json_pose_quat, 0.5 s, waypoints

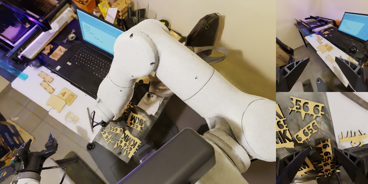R 287 11 14, 0 0 -100, 99 13 0, 75. L 359 310 200, 77 -23 -59, -28 -96 1, 90. Camera 113 7 848, 26 -19 -95, -59 -81 0
{"right": {"position": [0.287, 0.011, 0.014], "rotation": [0.001, 0.659, 0.752, 0.001], "gripper": 0.075}, "left": {"position": [0.359, 0.310, 0.200], "rotation": [0.069, 0.884, -0.124, 0.445], "gripper": 0.090}}

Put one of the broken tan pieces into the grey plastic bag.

{"right": {"position": [0.287, 0.011, 0.012], "rotation": [0.000, 0.660, 0.752, 0.000], "gripper": 0.074}}
